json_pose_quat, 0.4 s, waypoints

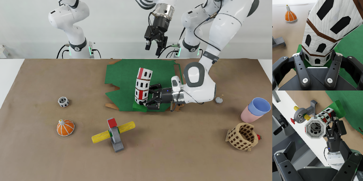R 406 70 284, 75 -28 -61, -33 63 -70, 88. L 540 23 104, -17 -89 -41, -98 19 1, 63. Camera 1045 -31 878, -58 3 -81, 2 100 2
{"right": {"position": [0.406, 0.070, 0.284], "rotation": [0.335, -0.314, 0.839, -0.292], "gripper": 0.088}, "left": {"position": [0.540, 0.023, 0.104], "rotation": [0.419, 0.538, -0.646, 0.342], "gripper": 0.063}}

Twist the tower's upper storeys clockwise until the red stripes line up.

{"right": {"position": [0.480, 0.036, 0.226], "rotation": [0.341, -0.321, 0.836, -0.285]}, "left": {"gripper": 0.024}}
